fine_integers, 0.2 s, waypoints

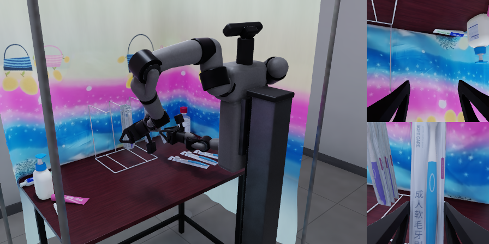R 453 23 173, 96 27 5, 27 -96 -1, 39. L 353 298 242, 75 35 -57, -42 91 0, 55. Camera -844 991 811, 72 -61 -34, -65 -76 0
45292,2319,17280,-20213,-2655,-21210,3925,35276,29803,24178,-4652,21375,2496,5515

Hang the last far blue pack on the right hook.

47022,2677,16369,-19697,-2611,-21653,3405,35274,29786,24218,-4674,21361,2455,5612
